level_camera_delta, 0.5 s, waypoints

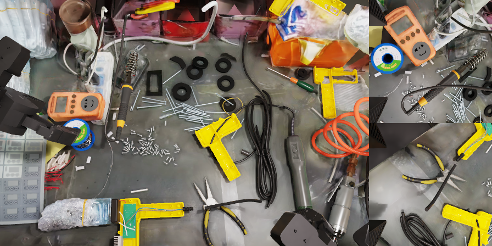R 177 684 2, -28 93 24, 66 0 75, 108. L -259 627 237, 30 94 19, 79 -13 -60, 108. Camera 749, 0 94 35, 100 0 0

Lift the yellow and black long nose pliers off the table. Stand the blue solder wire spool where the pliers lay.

R500500500 L487539482481498533500
